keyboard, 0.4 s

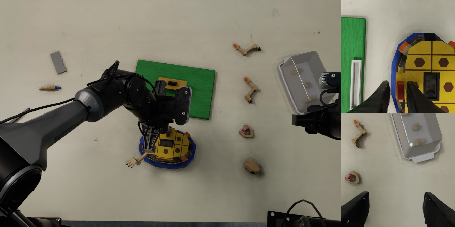R 304 669 221, 2 92 40, 100 1 -6, 59. L -17 775 239, 35 94 -5, -14 0 -99, 19. Camera 865, -1 94 33, 100 1 0

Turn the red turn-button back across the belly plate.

L> r1 x19
